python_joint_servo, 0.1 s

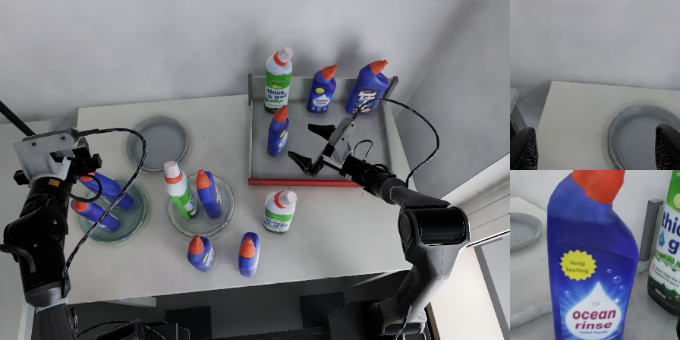R joints -3 114 -51 -61 -61 28, 439 -145 137, 63 75 -20, 77 -64 0, 94. L joints 15 64 -65 -19 31 16, 355 353 346, 87 14 -47, 16 -99 0, 65. Camera 18 12 974, 39 -3 -92, -8 -100 0
right.servo_j([-0.052, 1.989, -0.883, -1.066, -1.067, 0.494])
right.gripper.move(0.094)
left.servo_j([0.269, 1.109, -1.136, -0.333, 0.549, 0.275])
left.gripper.move(0.065)

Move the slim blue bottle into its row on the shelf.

right.servo_j([0.020, 2.044, -0.987, -1.026, -0.999, 0.535])
left.gripper.move(0.066)
